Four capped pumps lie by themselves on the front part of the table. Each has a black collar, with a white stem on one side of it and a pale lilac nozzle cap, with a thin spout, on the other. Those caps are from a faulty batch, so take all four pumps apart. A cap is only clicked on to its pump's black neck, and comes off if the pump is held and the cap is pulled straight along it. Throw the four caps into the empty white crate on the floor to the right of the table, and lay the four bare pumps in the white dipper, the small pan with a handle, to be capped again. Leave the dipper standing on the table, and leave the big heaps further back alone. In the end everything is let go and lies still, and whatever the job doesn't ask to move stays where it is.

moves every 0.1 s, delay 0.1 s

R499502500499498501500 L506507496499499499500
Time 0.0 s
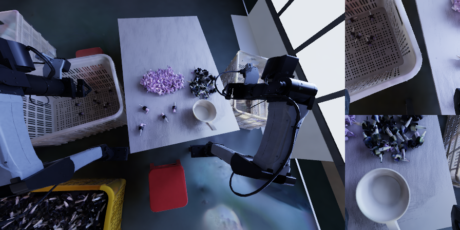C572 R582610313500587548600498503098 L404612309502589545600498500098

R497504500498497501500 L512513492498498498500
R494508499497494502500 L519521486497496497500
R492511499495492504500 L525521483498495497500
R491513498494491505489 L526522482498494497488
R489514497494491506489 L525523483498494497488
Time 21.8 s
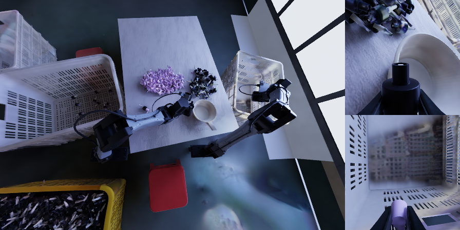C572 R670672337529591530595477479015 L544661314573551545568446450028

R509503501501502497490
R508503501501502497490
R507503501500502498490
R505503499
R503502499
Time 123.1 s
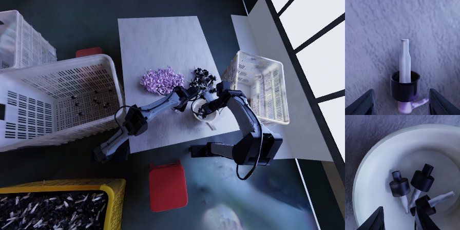C572 R563664307473596509585520549030 L522678318503599516592503460051

R502484495506520520500 L501524502
R502485496507520521500 L501520501
R502484499509520521500 L499519499
R503484500511520521500 L498519498498500503500
R504483502512519521500 L497518498498500503500
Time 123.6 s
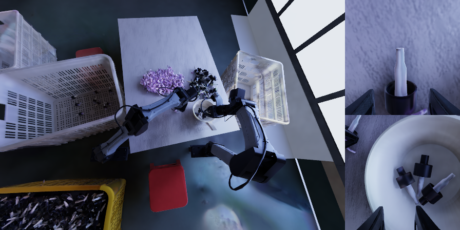C572 R567658303458587525589535528030 L523680318505598517592502460051

R505483502514519520500 L497517498498500503500
R507482503515519520500 L498516499
R507482503516519519500 L498514499
R508481504517518519500 L498510499
R507482504516515517500 L499505499499500501460
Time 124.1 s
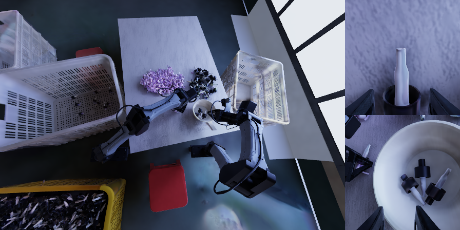C572 R571654300452573549586550510031 L522684318503599515592504460051

R507482504515513515500 L500501500500500500460
R504485506512508511500 L500501500500500500468
R502488507509504508500 L500500500500500500472
R500491507506501506500 L499500500500500500472
R501493507504501504500 L499501500500500500472
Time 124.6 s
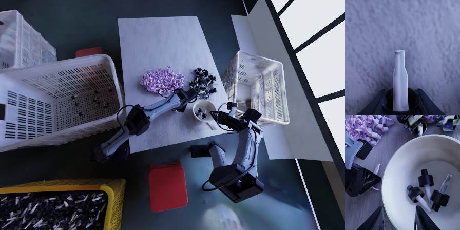C572 R573651300451560563580560505031 L522685318503599515592503460028

R502494506503501504500 L500491499500499499490
R502495505503501503500 L499482499
R502496504502501503500 L500471499500492495490
R501497503 L502460500501486489490
R501498502 L505455499501481485490
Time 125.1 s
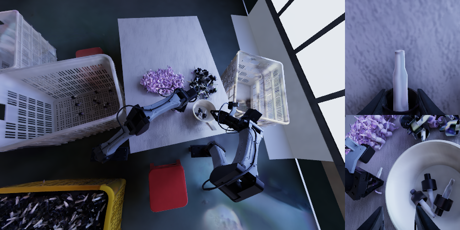C572 R573650301450557565578562506031 L522684318503599515593503462028

L508445500502479480490
L518438503503477476490
L523439504503477475490
L528445503501477474490
L530452499500478475490
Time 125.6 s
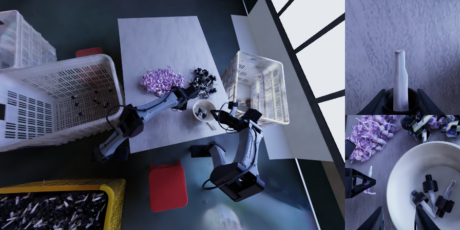C572 R573650301449556565578563506031 L524673317514597518598488486028

L533457497498478475490
L536457496497479474490
L541458493496480473490
L544458493496481472490
L545459493495482471490
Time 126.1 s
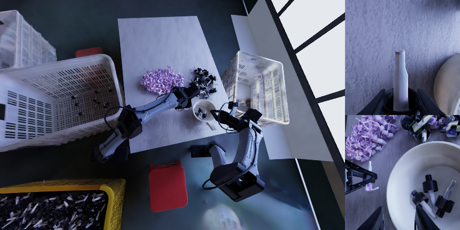C572 R573650301449556565578563506031 L534669317530593521594467512028

L545460494494482471490
L544464494493482471490
L545465494492483471490
L545469493491484472490
L545469493490485472490
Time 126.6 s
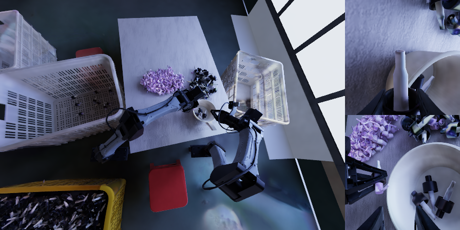C572 R573649301450556565578563506031 L548665315548584524577446535028

L535474495492489478490
L531481495492491481490
L528487496492493483490
L527491496492494485490
L525492495493495486490
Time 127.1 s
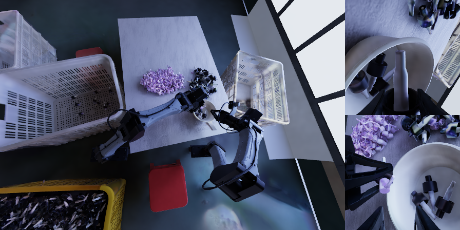C572 R573649301450556565578563506031 L558661315561575526558435549028

L520491495495497489490
L520486495497498489490
L519484495497498489490
L520486496496498489490
L520487496496498489490
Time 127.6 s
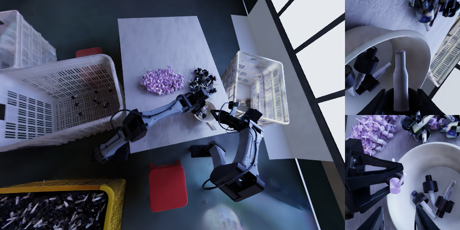C572 R573649301449556565578563506031 L562662314565571526550434556028

L520487496496498489490
L517483496498499490490
L515480496500500491490
L513479497500501492490
L512480497501501492490
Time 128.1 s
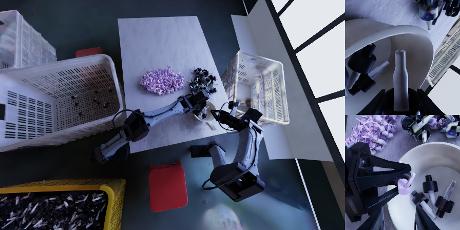C572 R573649301449556565578563506031 L564664314567570525545435560028

L511481497501501493490
L511481498501502493490
L509483497501502494490
L507485498501501495490
L504490499501501497490
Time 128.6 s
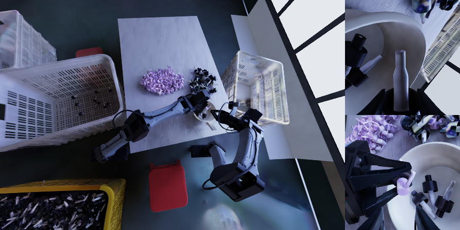C572 R573650301450557565578563506031 L566661313570567525543432560028

L502493500
L500494501
L499495501
L498498501
L498499501
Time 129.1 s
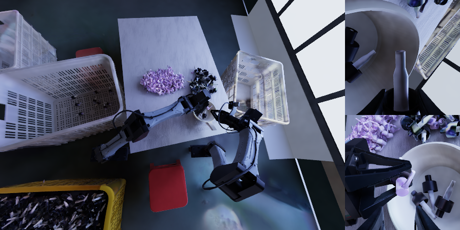C572 R573650301450557565578563506031 L568660313572565525542431559028

L498499501
L498499501
L498499500
L498499501
L498499501
L499499501
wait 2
R497505504503502501500
R495510508505504503500
R491514512506505505500
R489513516507505507500 L500498500
R491507519506504505500 L500498500
R493504519506503503500 L500498500
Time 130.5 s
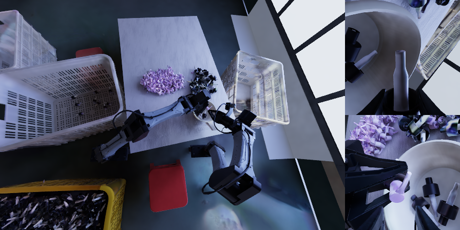C572 R571655303451553569576565504031 L567660313572565524542432559028

R497500515505502502500 L500498500
R498502511503502501500 L500498500
R498504509 L500498500
R496505506 L500498500
R497506503 L500498500
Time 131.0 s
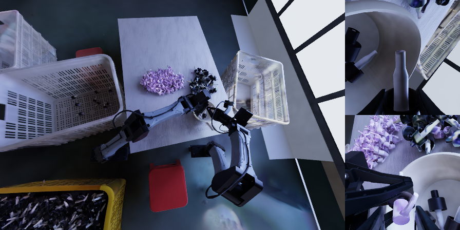C572 R569654308451549572575566506031 L567660313572565524542432559028

R499505501 L500498500
R498505500 L500498501
R498506500 L500498500
R498506500 L500498500
R498504500500500500469
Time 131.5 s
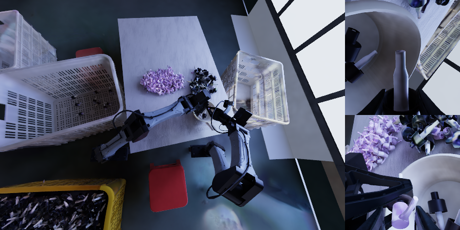C572 R569655308451549572574567505031 L567660313572565524542432559028

R498502500500500500469
R500500501501500500486
R500501500500500500486
R500501500500500499486
R501501499
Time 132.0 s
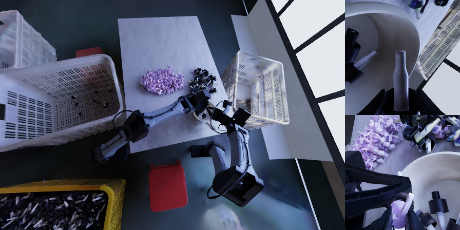C572 R569656308451548572574567506014 L567660313572565525542431559028

R501500499 L500500500
R502499496 L499501503
R503498494 L497502505
R503497492 L497503506
R503495490 L496504508
R504494491 L495505511
R503494493 L494504513
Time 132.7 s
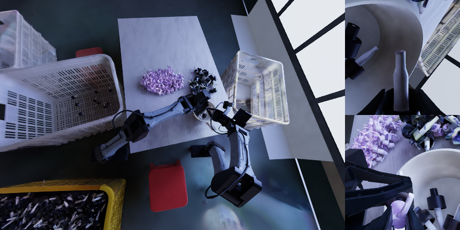C572 R569656307451549572575566506014 L568660312573565521543432559028

R502494496 L493504515501496501490
R501495498 L492504516501495502490
R501495498 L492504517501495502490
R501495498 L492504517502495502490
R501495499 L492504517502495502490
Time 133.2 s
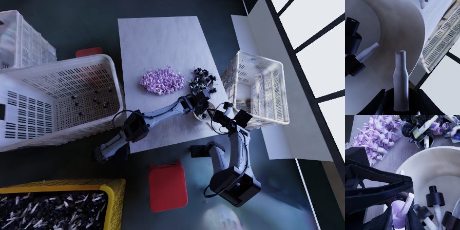C572 R569656306451549572575566506014 L568660311574564519544432558028

R501495499 L492504517502495502490
R501496500 L493504514501496502490
L499503503
R499497501 L505502489
R500497502 L507502485499503500490
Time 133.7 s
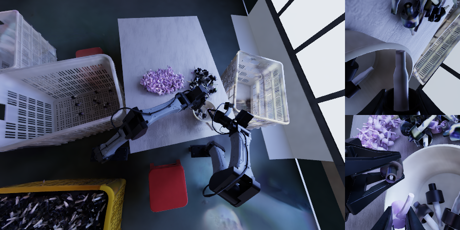C572 R570655305451550572574567505014 L564660320571565527540431560028

R500497502 L507502485499503500490
R500498502 L505502489
R500498501 L502502495
R500498501
R499498501 L499502502
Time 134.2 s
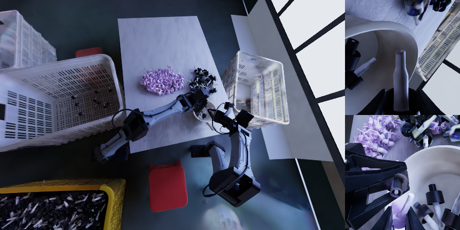C572 R570655305451550572575566505014 L566660316572565525542431559028

L499502502
L499502501
hold
hold
hold
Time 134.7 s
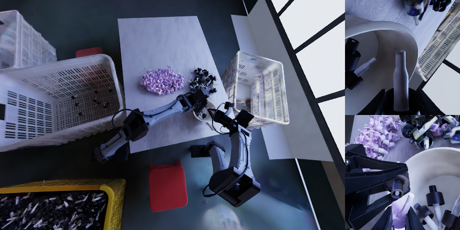C572 R570654305451549572575566506014 L566660316572565525542431559028

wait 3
R504494501498502500490
R508488502497504499490
R522490506494509497490
R534498508491513496490
R543510508488516496490
R546516508487517495490
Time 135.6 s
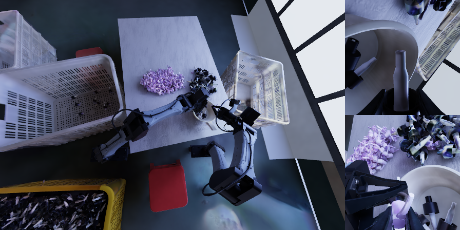C572 R576649309457550575577564501014 L566660316572565525542431559028

R546518507487516495490 L500500500502505499490
R548515508488516493490 L500499500504509498490
R550514510489515493490 L501496500508516497490
R551514510489515492490 L501489503513520495490
R551515510489514492490 L502483504516522492490
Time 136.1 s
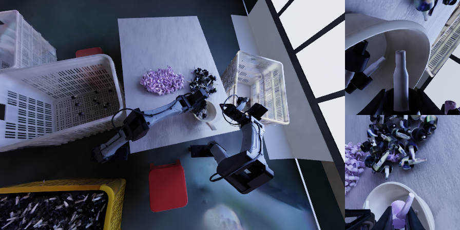C572 R592653314473562574578559479014 L566663314573565519547431555028

R551516509489514492490 L502481503518524491490
R551516509489513492490 L503477501519525490490
R551516508489513492490 L505472500520525488490
R551515508489513492490 L505471500521525487490
R551516508488513493490 L504473499521524487490
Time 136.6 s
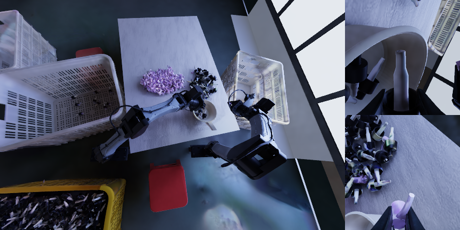C572 R609657319487571569578550463014 L565664315581559507554422530028

R551516507488513493490 L503473500521524486490
R551517506488513493490 L503474500522523486490
R550518504488512493490 L502475500522523485490
R550518504488512493490 L502478500522523485490
R550519504488512493490 L502480499522522485490
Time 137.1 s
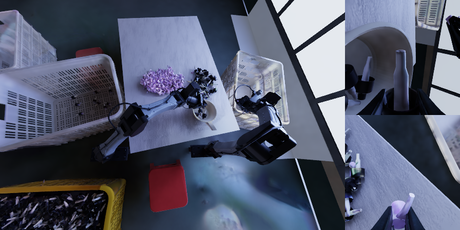C572 R627660325501578563576540449014 L566660315588548496548412500028

R549519503487512494490 L502483499522522485490
R548520502487512494490 L502487499523521485490
R548520501486512494490 L503490499523521485490
R547522499486512495490 L503493500523520484490
R546523499485512496490 L504496501522520484490
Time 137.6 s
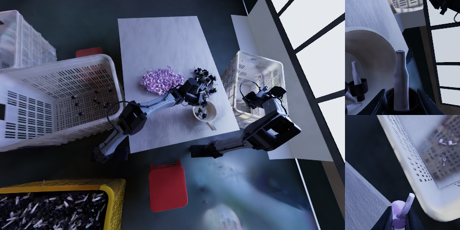C572 R644664332514583555573529438014 L565654314591537484531410470028

R546523497485512496490 L504499502520518485490
R543523496485511496490 L503501502518515487490
R530521492487509498490 L502502502513511490490
R526521490488508498490 L503502502510508493490
R522521490488508499490 L504503503507505494490
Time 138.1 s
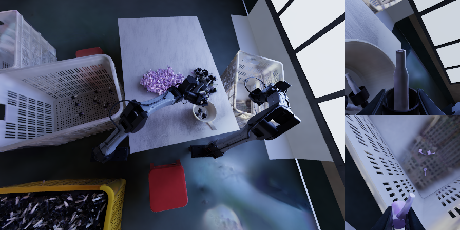C572 R660667337524586545569518429014 L566652314592529474514414451028

R523520492489508499490 L503505504505503496490
R521520491490507499490 L502507504503502497490
R514519488491506500490 L502508504503502498490
R512518488491506500490 L502507504502502498490
R512517489491506500490 L501504503
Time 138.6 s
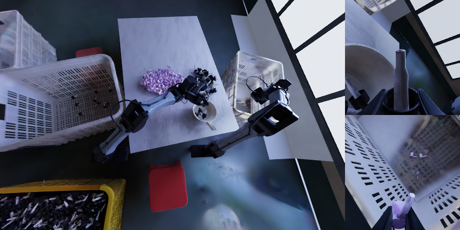C572 R666669339528587540566513426014 L566652314592528472509415447028

R513516491492505500490
R513518490492505500490 L501496500
R512518490491505500490 L501496500
R512519489491505500490 L501497500
R509518489492505500490
